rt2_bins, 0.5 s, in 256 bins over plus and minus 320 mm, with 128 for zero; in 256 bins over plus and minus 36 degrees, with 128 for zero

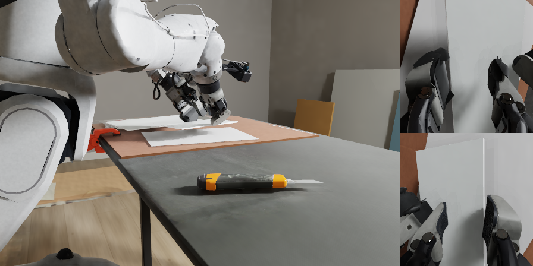R 388 59 64, 42 48 -77, 19 -87 -45, 39. L 366 133 60, 57 -27 -78, 20 -87 45, 39. Camera -36 -768 189, 41 90 -18, 91 -41 -1

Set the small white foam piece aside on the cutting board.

0 128 128 128 129 129 127 179 128 128 128 128 127 127 179
